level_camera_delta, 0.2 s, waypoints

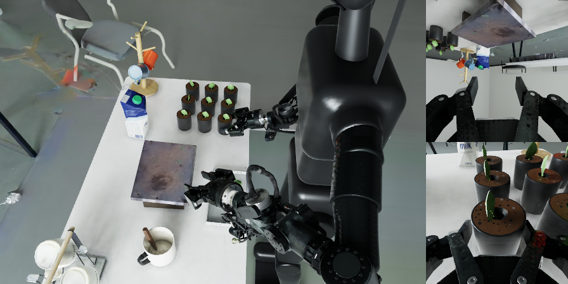R 46 1021 1041, -88 42 23, 26 0 97, 72. L -47 793 585, -57 50 65, -75 2 -67, 59. Camera 1057, 0 73 68, 100 0 0

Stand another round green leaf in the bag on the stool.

R521485495500500500499 L500500500500500500501
